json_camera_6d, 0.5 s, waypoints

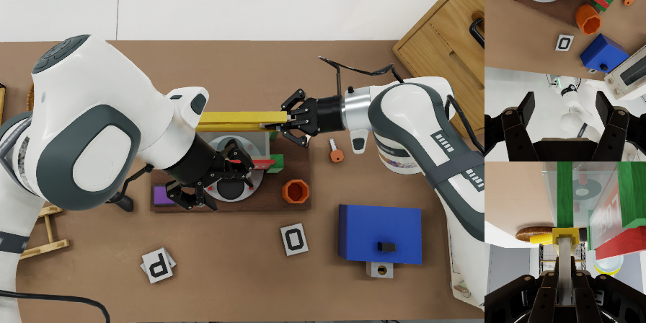R 66 -88 713, -88 8 46, 2 99 -14, 11. L -19 60 562, 49 50 72, 82 -54 -19, 77. Camera 870, -1 -13 -99
{"right": {"position": [0.066, -0.088, 0.713], "rotation": [0.466, 0.116, 0.877, 0.020, 0.990, -0.142], "gripper": 0.011}, "left": {"position": [-0.019, 0.060, 0.562], "rotation": [-0.290, -0.682, 0.671, 0.823, -0.535, -0.188], "gripper": 0.077}}

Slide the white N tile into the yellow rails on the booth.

{"right": {"position": [0.063, -0.086, 0.712], "rotation": [0.461, 0.110, 0.881, 0.010, 0.992, -0.129], "gripper": 0.000}, "left": {"position": [-0.019, 0.060, 0.562], "rotation": [-0.291, -0.683, 0.671, 0.824, -0.535, -0.187], "gripper": 0.077}}
